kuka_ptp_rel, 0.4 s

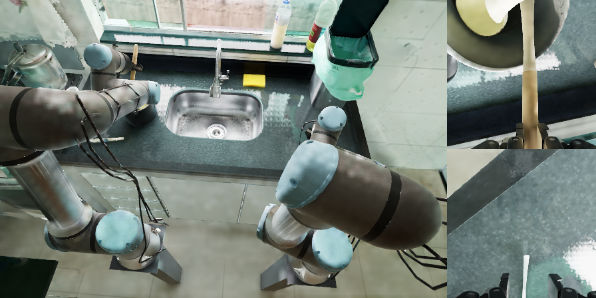R joints 67 -96 143 -159 -96 14, 419 -357 85, 29 -22 -93, 61 79 0, 45. L joints 90 -75 114 -172 -89 11, 672 435 205, 69 2 -73, 13 98 15, 17. Camera -167 6 968, 52 2 -85, 7 -100 2

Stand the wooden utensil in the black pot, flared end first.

R: GRIP(45.0)
L: PTP_REL {A1 0.05, A2 0.31, A3 0.42, A4 -0.73, A5 -0.03, A6 0.03}
L: GRIP(0.3)
